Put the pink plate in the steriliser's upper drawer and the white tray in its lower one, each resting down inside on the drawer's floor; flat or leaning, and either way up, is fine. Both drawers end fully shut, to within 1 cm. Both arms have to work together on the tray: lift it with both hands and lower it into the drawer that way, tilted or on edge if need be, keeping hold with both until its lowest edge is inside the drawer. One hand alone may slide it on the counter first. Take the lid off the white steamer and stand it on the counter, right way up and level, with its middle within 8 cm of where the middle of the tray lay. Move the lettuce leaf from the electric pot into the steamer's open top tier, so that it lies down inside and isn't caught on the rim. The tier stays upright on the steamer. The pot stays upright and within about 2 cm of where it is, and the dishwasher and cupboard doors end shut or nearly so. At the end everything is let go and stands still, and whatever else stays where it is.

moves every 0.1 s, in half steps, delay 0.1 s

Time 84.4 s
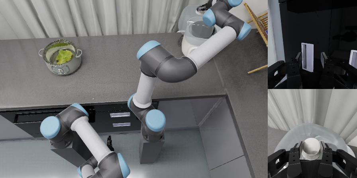C560 R601700507478570568595500531040 L451905364494550587496413549042

R287514416500494500490
R289526417
R292536419500494500490
R299558421
R303576424501494498490
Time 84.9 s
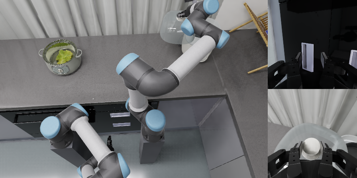C560 R570703495476570567594500534040 L451905364494550587496413550042

R310596424
R314608425502494499490
R317616426
R319622427
R319624427500496500490
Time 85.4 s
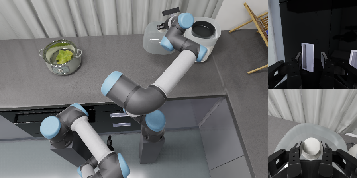C560 R542716485474570566593500536040 L451905364494550587496413550042

R319624427
R319624427500494500490
R319624427
R322624429
R324624428500496500490
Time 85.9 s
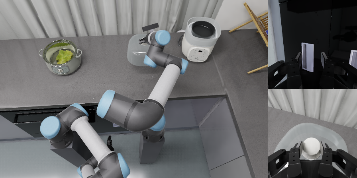C560 R515735474473570566592500538040 L451905364494550587496413550042

R335624433
R347622437500496500490
R373622446
R394620455
R420612464
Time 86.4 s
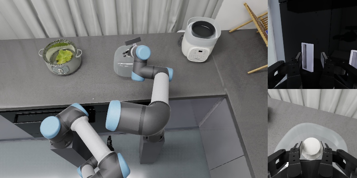C560 R491753466472571565592500540040 L451905364494550587496413550042

R441604472
R461588481
R474574485
R484556490
R491540492
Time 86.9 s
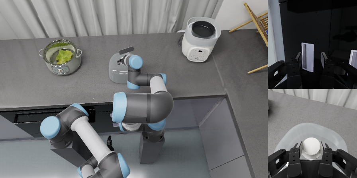C560 R482767462471570565591500541040 L451905364494550587496413550042

R496526495
R499516496
R499512496
R500512494
R500512494
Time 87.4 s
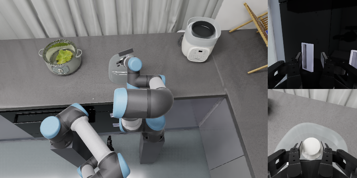C560 R481770462471570566591499541040 L451905364494550587496413550042

R500512494
R500512494
R500512494
R500510494498500499514
R500508494498500499511
R500506494498500499527
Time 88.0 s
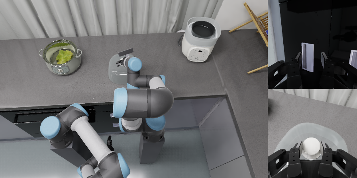C560 R481770462471570566591499541040 L451905364494550587496413550042

R500506494498500499527
R500494492498500499527
R499482490498500501516
R486454489496502499510
R474430489494504500500
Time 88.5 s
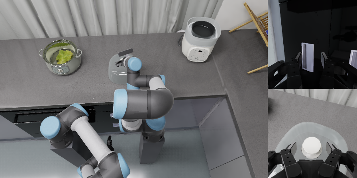C560 R481769461471570565591500541067 L451905364494550587496413550042

R436418494484512496500
R404412500477520494500
R355420510464530490506
R317428518454538487506
R287438522445544485509
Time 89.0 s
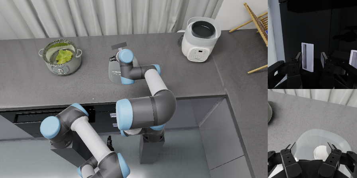C560 R468758462479579558595502532067 L451905364494550587496413550042

R268448526441548484509
R256464523440550487507
R251478519438552487505
R249496513437554492505
R248512509436556494500
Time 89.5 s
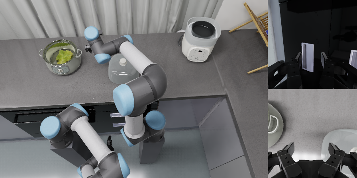C560 R432751467496594533600502506076 L451905364494550587496413550042

R251524506436556496500
R254532503437554498500
R268538501441550499500
R281542501446546500500
R304548501456538499500
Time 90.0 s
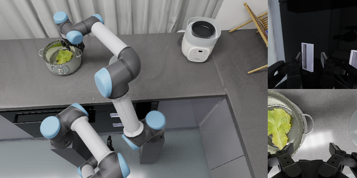C560 R395754469501600502598499478080 L451905364494550587496413550042

R323554501465530500500
R356556500475522499500
R381556500484514501500
R415548501490508501500
R437538500494504500500
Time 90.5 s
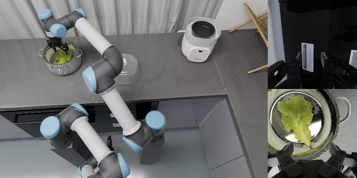C560 R374761469501599488594495467080 L451905364494550587496413550042

R460528500
R477518499
R487512500
R496508499
R498504499
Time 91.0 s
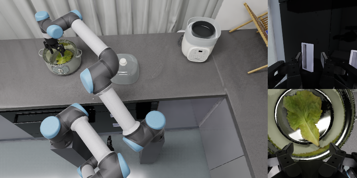C560 R367765469500599486594495466080 L451905364494550587496413550042

hold
hold
hold
R500504500
R500504500
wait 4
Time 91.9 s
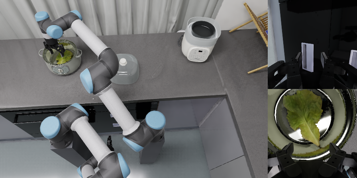C560 R367765469501599485594494466080 L451905364494550587496413550042

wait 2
R500510500
R500522500498498501500
R498550499496496501500
R495574497494494502500
R496590493494496502500
R497600490496496501500
R499596490
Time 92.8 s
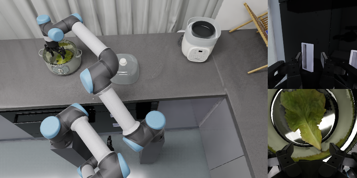C560 R366774469500599483594494468080 L451905364494550587496413550042

R501588489
R501566489
R501548489
R500530492
R500518492
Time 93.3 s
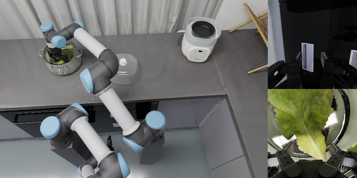C560 R367786468501598482595494468080 L451905364494550587496413550042

R500506494
R499500496
R499496496
R499494496
R499494496
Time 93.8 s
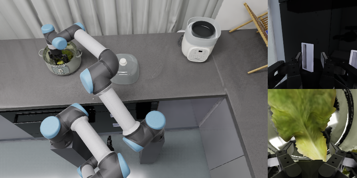C560 R366788467500598482595494468080 L451905364494550587496413550042

R499494496
R499494496
R499494496
R499496498
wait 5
R501500502500500500460
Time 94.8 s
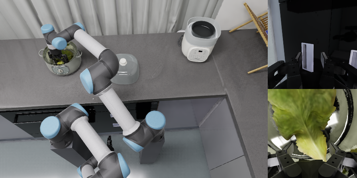C560 R366788467500598483595494468080 L451905364494550587496413550042

R501500502500500500460
R501500502500500500460
hold
R501500502500500500460
R501502502500500500460
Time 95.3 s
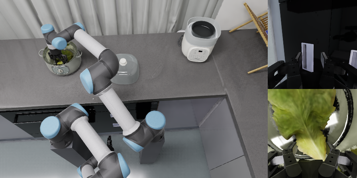C560 R366787467500599483595494468062 L451905364494550587496413550042

R500502500500500500460
R500502500500500500460
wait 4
R501498502
R501496502
R501486504
R502476506
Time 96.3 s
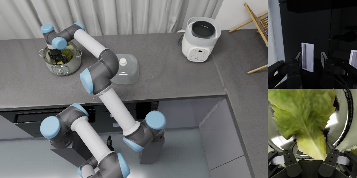C560 R366787467500599483595494468061 L451905364494550587496413549042

R502458508
R503446510
R503430510
R503420510
R503410511
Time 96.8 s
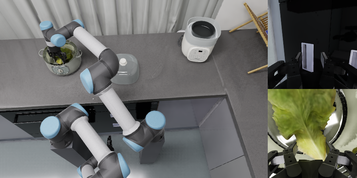C560 R366779468500599483595495468061 L451905364494550587496413549042

R503406511
R503410511
R505414511
R505432509
R504448507
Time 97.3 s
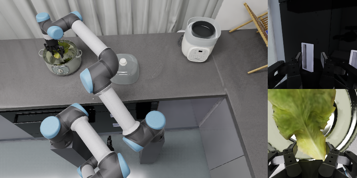C560 R367766469500599483595495468061 L451905364494550587496413549042

R504468505
R503484503
R501494504
hold
R501504504
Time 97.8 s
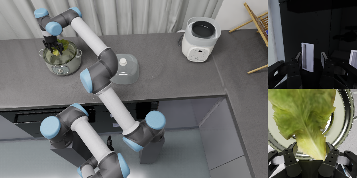C560 R367761469500599483595495468061 L451905364494550587496413549042

R501504504
R501506504
R501506504
R502506501
R502506501
R502504501
R502504501
hold
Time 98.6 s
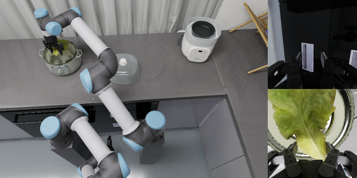C560 R367761469500599483595495468061 L451905364494550587496413549042

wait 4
R511496503500504500490
R520494504500506500490
R548486506500514500490
R572478510500522500490
R613466514500534500490
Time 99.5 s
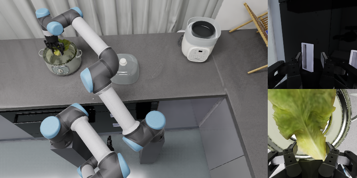C560 R371761470500598483594494465061 L451905364494550587496413549042

R647458516500544500490
R680450521500554500490
R703446522500560500490
R719444526500566500490
R726444530501568502490
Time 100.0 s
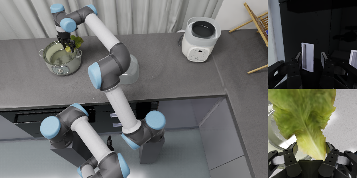C560 R395754474496598483582494443061 L451905364494550587496413549042

R732444534499570502490
R736444540499572502490
R739446545497574503490
R740446547497574505490
R741448550497576505490
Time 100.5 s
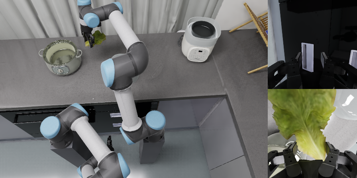C560 R427747479490598485559494419061 L451905364494550587496413549042

R741448550497576505490
R741448552497576505490
R741448552495576506490
R741448552495576506490
R740450555495576506490
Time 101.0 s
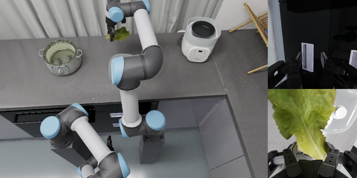C560 R463739488482598489523494403061 L451905364494550587496413549042

R741452557496576507490
R739454559498576509490
R741458563499576511490
R740460569500578513490
R742462573502578514490
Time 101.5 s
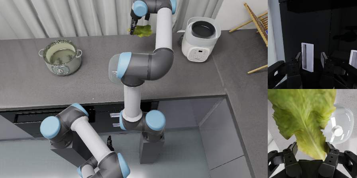C560 R500733497476597496484492402061 L451905364494550587496413549042

R740462576502580514490
R741466578503580516490
R741466578503580516490
R741468580503580516490
R743468579503580516490
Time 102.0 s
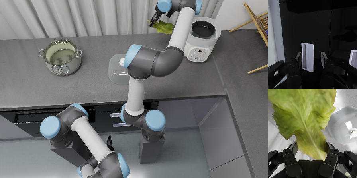C560 R536727508469595509447490416061 L451905364494550587496413549042

R741472580503578516490
R739476578503576516490
R729486575503570516490
R723494573505564515490
R711506568506558513490
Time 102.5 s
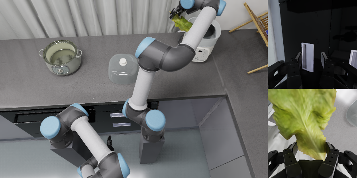C560 R571723520468592523419486443061 L451905364494550587496413549042

R704514566508552512490
R689524560508544512490
R678532555509540510490
R649544545507532508490
R624554538506526507490
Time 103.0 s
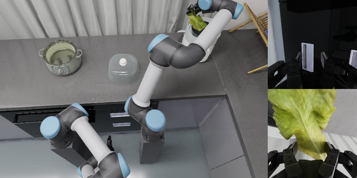C560 R601725529470589534408483465061 L451905364494550587496413549042

R587566526504518505490
R559574516503512503490
R536572508503506503490
R520568502
R510556499
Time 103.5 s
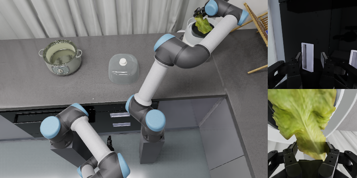C560 R614734532472588539405481473061 L451905364494550587496413549042

R506544498
R502528499
R502516499
R500506500
hold
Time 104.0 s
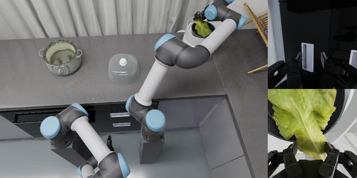C560 R615740532471587539405481474061 L451905364494550587496413549042

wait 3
R499502502
R499506502
R499508502
R499510502
R499508502498500501520
R498506501498500501520
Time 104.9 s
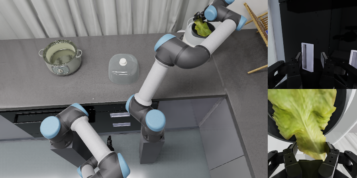C560 R615741532471587540406481474061 L451905364494550587496413549042

R498504501498500501520
R498504501498500501520
R499504502499500498520
R499504502499500498507
R499504502
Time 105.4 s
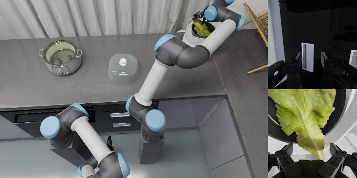C560 R615741532471587539406481474081 L451905364494550587496413549042

R499504502
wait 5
R499496498
R503490495
R509472487
R515454481
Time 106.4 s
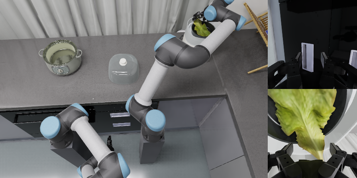C560 R615741532472588539405481474081 L451905364494550587496413549042

R522432470
R528416462
R535400456
R537388451
R537390451
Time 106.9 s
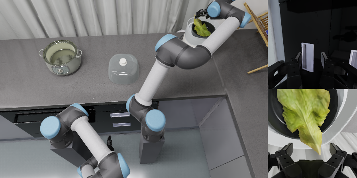C560 R618731527471588538405481474081 L451905364494550587496413549042

R534396454
R528416462
R522434470
R515458481
R511476488
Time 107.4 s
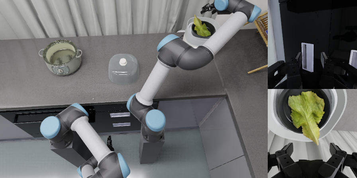C560 R621719522472588539405481474081 L451905364494550587496413549042

R508488493
R508496498
R508498498
R506500500
R504502501
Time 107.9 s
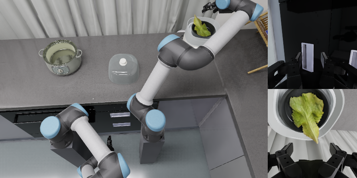C560 R622716521472588539405481474081 L451905364494550587496413549042

R504502501
R504502501
R504502501
R504504501
R504504499
